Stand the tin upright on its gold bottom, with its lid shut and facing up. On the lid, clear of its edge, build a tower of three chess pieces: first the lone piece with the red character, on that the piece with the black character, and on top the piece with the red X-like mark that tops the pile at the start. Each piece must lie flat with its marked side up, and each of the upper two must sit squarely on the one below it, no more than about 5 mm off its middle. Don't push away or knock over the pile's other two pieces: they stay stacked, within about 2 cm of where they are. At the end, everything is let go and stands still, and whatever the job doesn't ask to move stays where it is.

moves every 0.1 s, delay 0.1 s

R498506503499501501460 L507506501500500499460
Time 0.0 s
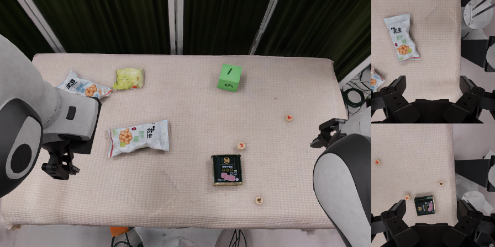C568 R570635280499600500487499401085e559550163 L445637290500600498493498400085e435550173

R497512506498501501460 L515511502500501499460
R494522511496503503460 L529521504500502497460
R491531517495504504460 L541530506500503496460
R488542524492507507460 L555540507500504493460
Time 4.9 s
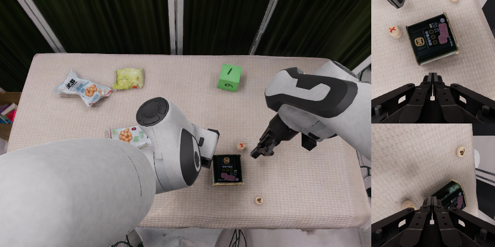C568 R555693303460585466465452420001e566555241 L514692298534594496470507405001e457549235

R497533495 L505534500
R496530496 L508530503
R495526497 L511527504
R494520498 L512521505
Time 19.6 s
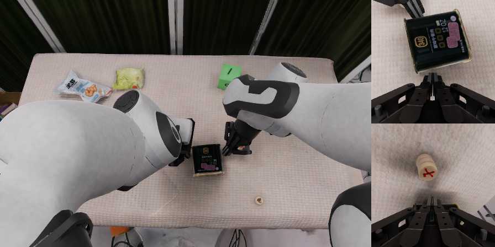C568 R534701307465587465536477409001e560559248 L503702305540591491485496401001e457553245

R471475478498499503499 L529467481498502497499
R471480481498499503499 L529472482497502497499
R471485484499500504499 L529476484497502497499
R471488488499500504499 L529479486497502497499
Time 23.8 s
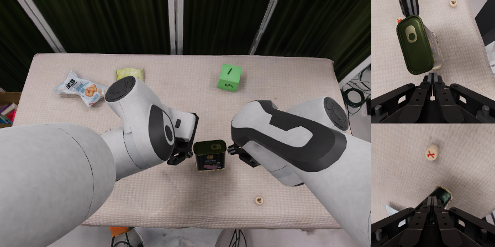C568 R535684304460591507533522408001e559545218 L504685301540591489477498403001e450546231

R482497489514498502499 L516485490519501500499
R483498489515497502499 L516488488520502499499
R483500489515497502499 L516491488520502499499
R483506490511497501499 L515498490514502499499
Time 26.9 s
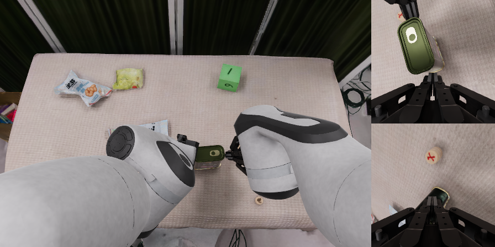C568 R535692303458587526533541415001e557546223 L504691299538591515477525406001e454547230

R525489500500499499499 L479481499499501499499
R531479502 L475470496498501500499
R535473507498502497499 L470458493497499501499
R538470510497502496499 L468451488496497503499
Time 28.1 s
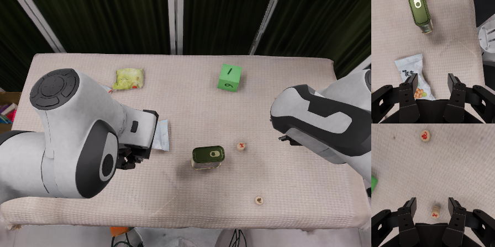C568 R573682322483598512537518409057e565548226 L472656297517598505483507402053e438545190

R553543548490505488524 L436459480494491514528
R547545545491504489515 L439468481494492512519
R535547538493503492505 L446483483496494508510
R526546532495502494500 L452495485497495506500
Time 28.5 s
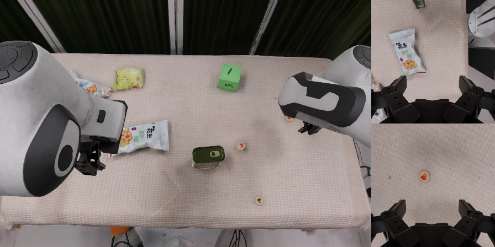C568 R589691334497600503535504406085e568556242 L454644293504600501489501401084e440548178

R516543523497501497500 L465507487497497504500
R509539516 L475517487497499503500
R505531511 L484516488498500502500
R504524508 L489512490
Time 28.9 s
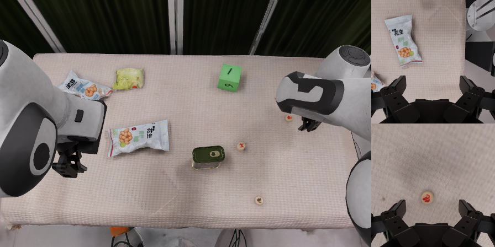C568 R594703339500600498534499406085e569565253 L446644292502600499493499400085e441549177

R503515508 L490508494
R502509507 L491505495
R502504507 L491504496
R501503506 L491504496
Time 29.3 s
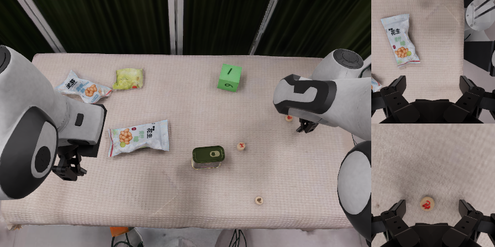C568 R594708339500600497534497406085e570568256 L445646291502600498492498400085e441549177

R501503505 L493504496
R501503505 L496502497
R501503504 L499501497
R500503502 L501499498
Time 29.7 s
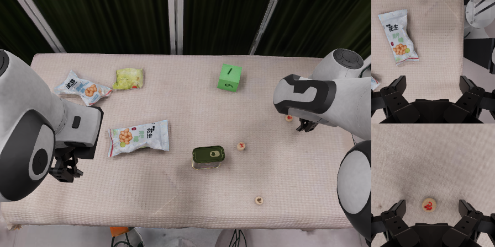C568 R595708340501600499534498406085e570568257 L443647290501600498493498400085e441549177

R500502501 L501499499
L502499500
R498500501
R498499501
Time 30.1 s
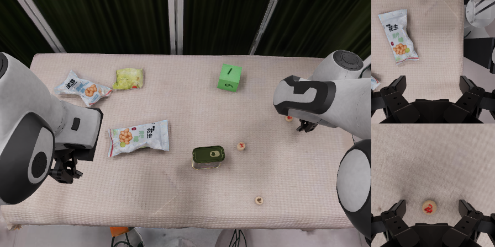C568 R595708341501600499534499406085e570568257 L443647290500600499492499400085e440549176

R498499501
hold
hold
hold
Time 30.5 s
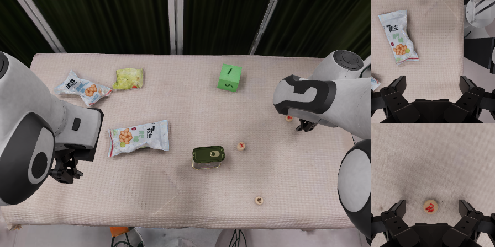C568 R595708341500600500533500406085e570568257 L443647290500600499492499400085e440549175

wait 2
R497499499
R495498499
R494498499
R493498498
R495498498
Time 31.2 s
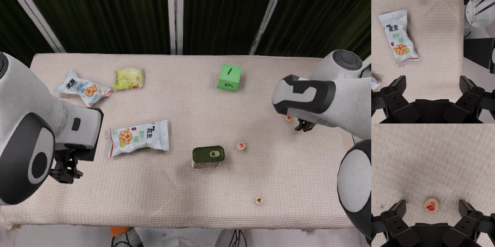C568 R594708341500600500534500406085e570568257 L443647290501600499492499400085e440549175

R496497498
R497497498
R498497498
R498497498
R498497498
R498497498
R498497498
R499497497
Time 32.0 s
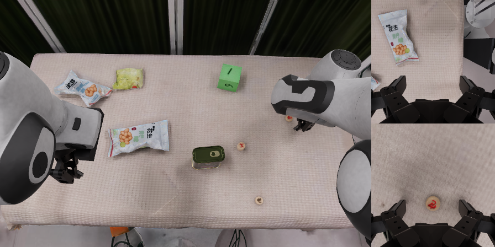C568 R593708341500600500533500406085e570568257 L443647290501600499493499400085e440549176

R500498497
R501499496
R502499496
R502500496
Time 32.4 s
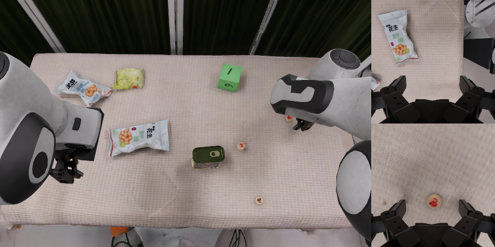C568 R592708342500600500533500406085e570568257 L443647290501600499493499400085e440549176

R502500497
hold
hold
hold
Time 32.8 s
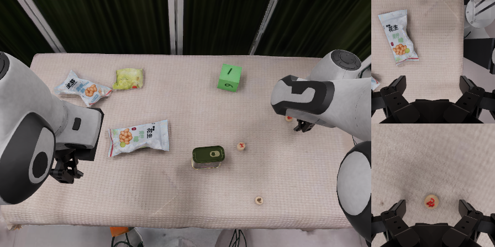C568 R593708341500600500533500406085e569568257 L443647290501600499493499400085e440549176

hold
R500500501500500500460
R500500501500500500460
R500500501500500500460
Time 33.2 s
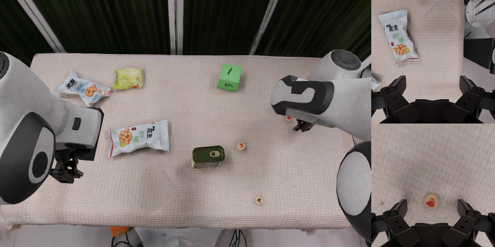C568 R593708341500600500533500406076e569568257 L444647290501600499493499400085e440549176

R500500501500500500460
R500500501500500500460
R500500501500500500460
R500500501500500500460
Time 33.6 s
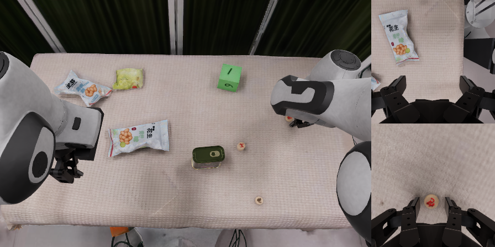C568 R593708341500600500533500406036e569568256 L444647290501600499493499400085e440549176

R500500501500500500469
R500500501500500500478
R500500500500500500478
R500500501500500500478
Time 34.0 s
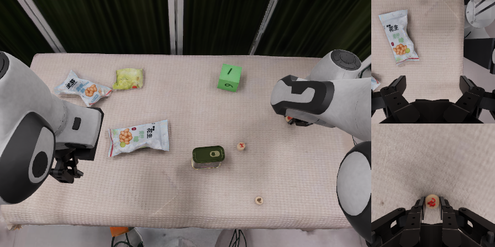C568 R593708341500600500533500406022e569567256 L444647290501600499493499400085e440549176

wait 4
R500492500
R500484500
R494469497
R488457492
R471448482
R457445472
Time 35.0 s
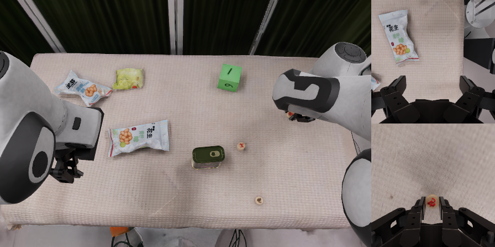C568 R591700342500600500533500406022e568564252 L444647290501600499493499400085e440549176

R441448460
R431453452
R426460447
R424465445
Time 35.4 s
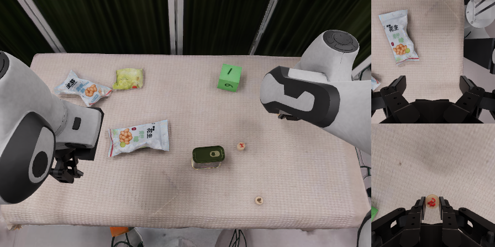C568 R573685335500600500533500406022e563554240 L444647290501600499493499400085e440549176

R424471445
R424475446
R425480447
R426483448
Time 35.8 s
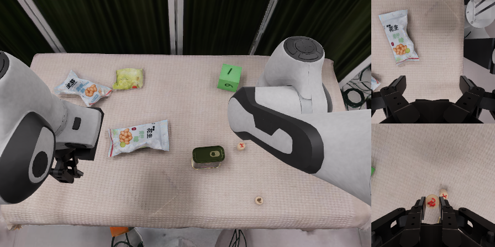C568 R548676322499600500533500406022e559547225 L444647290501600499493499400085e440549176

R431490452
R435496455
R447507462
R456516468
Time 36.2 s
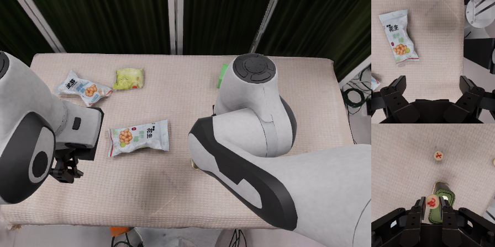C568 R525673309499600499533500406022e556545216 L444647290501600499493499400085e440549176

R473526479
R485533489
R495533497
R499530501
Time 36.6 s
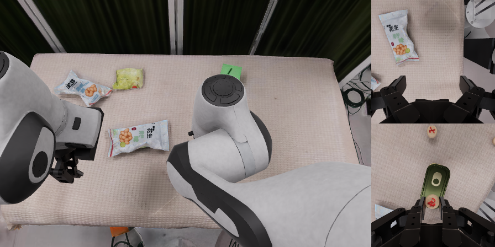C568 R515678301500600499533499406022e554545216 L444647290501600499493499400085e440549176

R500521503
R499513504
R499508504
R500505504
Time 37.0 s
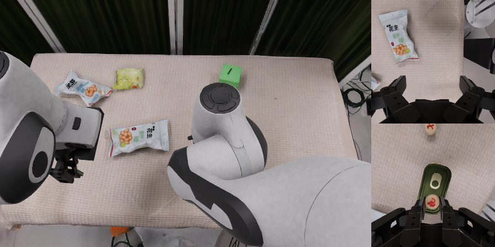C568 R515683301500600498533498406022e552546220 L444647290501600499493499400085e440549176

R500505504
R500505504
R500505503
R500505501
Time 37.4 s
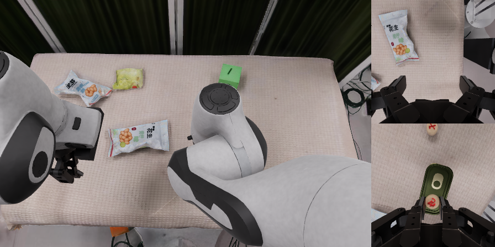C568 R515684302500600499533499406022e552546220 L444647290501600499493499400085e440549176

R500503501
hold
hold
hold
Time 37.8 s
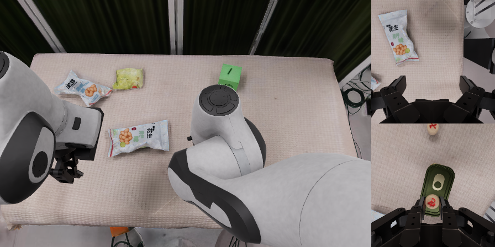C568 R515685302500600500533500406022e552546221 L444647290501600499493499400085e440549176

hold
R500499500500499500522
R500499500500499500522
R500499500500499500522
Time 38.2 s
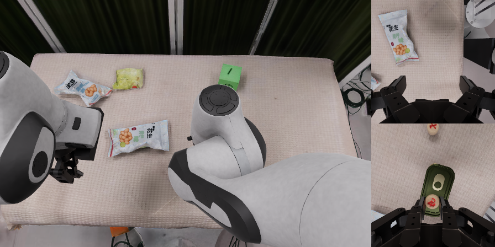C568 R515685302500600500533500406026e552546221 L444647290501600499493499400085e440549176

R500499500500500500514
hold
hold
hold
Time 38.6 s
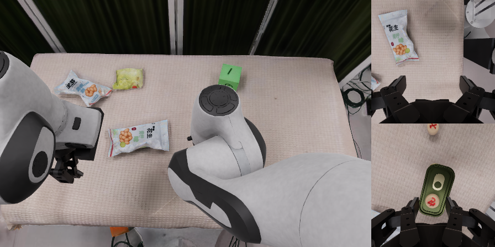C568 R515685302500600500533500406044e552546221 L444647290501600499493499400085e440549176

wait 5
R500491500
R501483500
R506469496500500500540
R511458491499500500540
R530466476499500500537
R547478463499499500528
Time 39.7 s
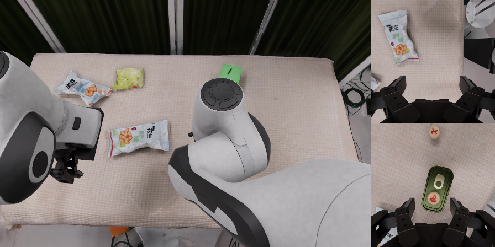C568 R516678303501600501533501406062e554545216 L444647290500600499492499400085e440549176

R562503450498499500518
R570522442498499501509
R570537442
R566544445
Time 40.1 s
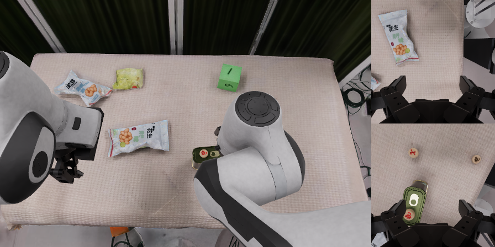C568 R533677292502600500533499406085e559543204 L444647290500600499492499400085e440549176

R559546451
R553546456
R544544464
R537544471
